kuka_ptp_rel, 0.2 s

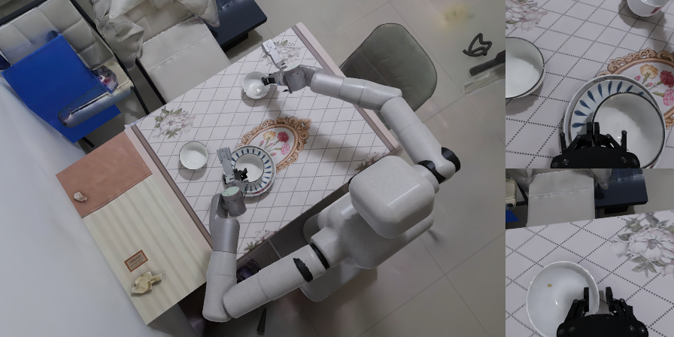R joints 64 15 -73 -54 109 33 -47, 648 -120 55, 54 4 -84, -7 -99 -9, 27. L joints -18 73 37 -121 -98 43 28, 394 220 82, 47 -30 -83, -35 -93 14, 4. Camera 126 336 1497, 17 -12 -98, -58 -81 0

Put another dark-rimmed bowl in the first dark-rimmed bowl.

R: PTP_REL {A1 0.56, A2 0.89, A3 0.71, A4 -1.79, A5 0.99, A6 0.73, A7 -1.68}
R: GRIP(27.8)
L: PTP_REL {A1 -1.07, A2 0.72, A3 -1.14, A4 -1.23, A5 -2.77, A6 1.14, A7 1.52}
L: GRIP(0.0)
